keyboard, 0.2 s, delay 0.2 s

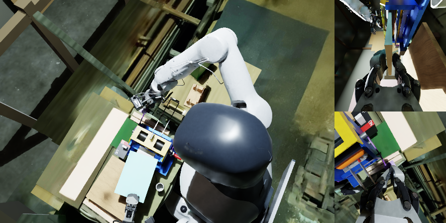R -125 1140 392, -49 82 -30, -51 1 86, 0. L -162 1174 -54, 18 0 98, 1 100 0, 13. Camera 1337, 0 95 31, 100 0 0

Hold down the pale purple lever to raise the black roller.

R> f1 s1 L> a1 w1 x13
